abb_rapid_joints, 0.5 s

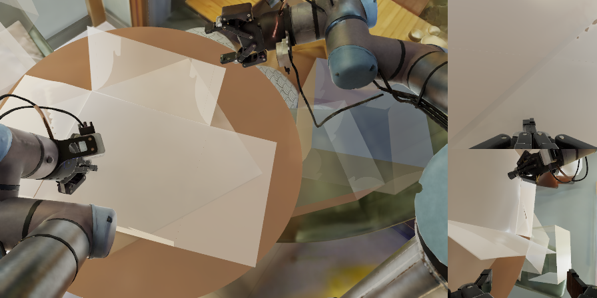R joints 66 -72 103 -122 -30 2, 668 -200 240, 36 79 -50, 21 45 87, 87. L joints 65 -68 121 -162 -104 94, 551 116 44, 19 -37 -91, 82 -46 35, 0. Camera 217 52 751, 36 -31 -88, -36 -91 18
T_ROB_R: MoveAbsJ [66.4,-72.4,103.1,-121.8,-29.8,1.9], vmax, fine, tool0;
T_ROB_R: g_MoveTo 87.2;
T_ROB_L: MoveAbsJ [64.7,-67.9,120.6,-162.5,-103.9,94.0], vmax, fine, tool0;
T_ROB_L: g_MoveTo 0.5;

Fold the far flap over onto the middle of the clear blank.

T_ROB_R: MoveAbsJ [67.0,-74.7,109.2,-126.5,-29.9,3.1], vmax, fine, tool0;
T_ROB_R: g_MoveTo 87.6;
T_ROB_L: MoveAbsJ [64.7,-67.8,120.8,-162.3,-103.9,94.0], vmax, fine, tool0;
T_ROB_L: g_MoveTo 0.0;
